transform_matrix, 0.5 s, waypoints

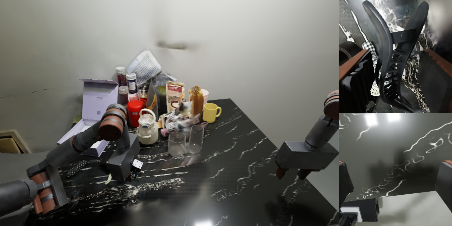R 511 -440 137, 1 3 -100, -2 -100 -3, 72. L 534 155 109, 0 0 -100, -98 22 0, 36. Base. Camera 148 -1 653, 83 0 -56, 0 -100 0
right matrix: 1.000 -0.019 0.010 0.511 -0.019 -1.000 0.025 -0.440 0.010 -0.025 -1.000 0.137; gripper: 0.072
left matrix: -0.216 -0.976 0.004 0.534 -0.976 0.216 -0.001 0.155 0.000 -0.004 -1.000 0.109; gripper: 0.036
base: 0.000 0.000 0.000

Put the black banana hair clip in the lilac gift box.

right matrix: 1.000 -0.019 0.008 0.511 -0.019 -1.000 0.024 -0.440 0.008 -0.024 -1.000 0.137
left matrix: 0.217 -0.976 0.017 0.663 -0.976 -0.217 0.001 0.281 0.002 -0.017 -1.000 0.108; gripper: 0.000
